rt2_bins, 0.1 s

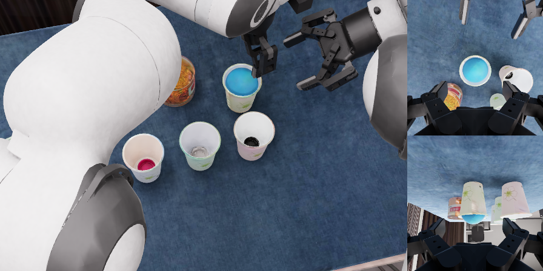R 558 -282 110, 1 87 -50, -100 1 0, 84. L 561 -188 172, 1 0 -100, -97 -26 -1, 80. Camera 22 -1 1038, 42 -9 -90, -21 -98 0

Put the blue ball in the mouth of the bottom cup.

0 128 128 128 128 128 128 0 128 128 134 128 128 128 0
